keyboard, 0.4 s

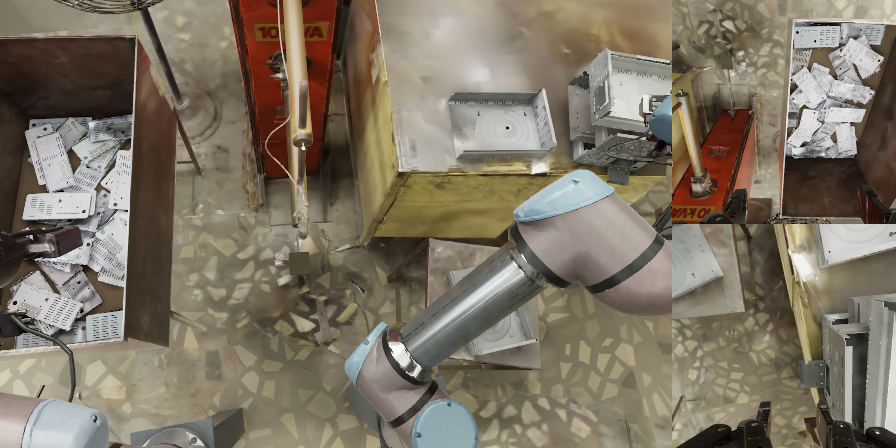R 825 906 500, 25 97 -3, 21 -2 98, 39. L -349 626 174, -8 88 47, -99 -1 -15, 88. Camera 1165, 8 95 30, 100 -9 0

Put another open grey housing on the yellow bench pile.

R> d1 f103 s55 i3 e13 j2
